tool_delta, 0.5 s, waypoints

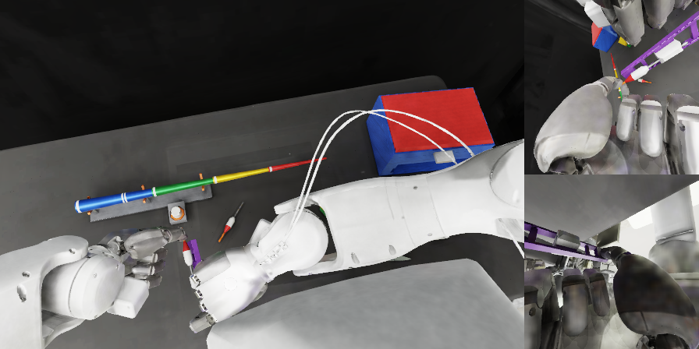R -87 690 39, -38 90 -20, 86 42 28, 6, tips -36 -87 192, -35 -99 191, -19 -77 100, 0 -79 94, 19 -84 81. L -134 663 171, 87 41 27, -45 89 10, 1, tips -36 92 188, -36 99 188, -17 76 101, 2 78 95, 22 81 85. Camera 875, 0 92 39, 100 0 0

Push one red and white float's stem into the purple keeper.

R499500501500500500494r500500500 L511498498487501500499t500500500l500500500
